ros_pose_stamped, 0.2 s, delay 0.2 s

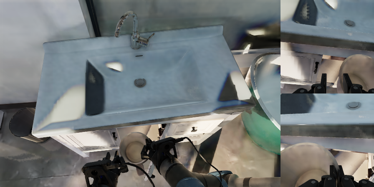R 355 -63 -18, 69 26 -68, 20 -97 -17, 7. L 309 87 43, 73 -14 -67, -1 -98 19, 29. Camera 177 4 762, 47 -7 -88, -14 -99 1
right_pose: {position: {x: 0.3548, y: -0.0633, z: -0.0183}, orientation: {x: -0.914, y: -0.058, z: -0.385, w: 0.117}}
right_gripper: {position: 0.0068}
left_pose: {position: {x: 0.3089, y: 0.0866, z: 0.0433}, orientation: {x: 0.913, y: 0.035, z: 0.396, w: 0.090}}
left_gripper: {position: 0.0293}

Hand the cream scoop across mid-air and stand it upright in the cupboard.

right_pose: {position: {x: 0.3571, y: -0.0398, z: -0.0187}, orientation: {x: -0.910, y: -0.046, z: -0.396, w: 0.114}}
right_gripper: {position: 0.0000}
left_pose: {position: {x: 0.3089, y: 0.0866, z: 0.0432}, orientation: {x: 0.913, y: 0.035, z: 0.396, w: 0.090}}
left_gripper: {position: 0.0294}
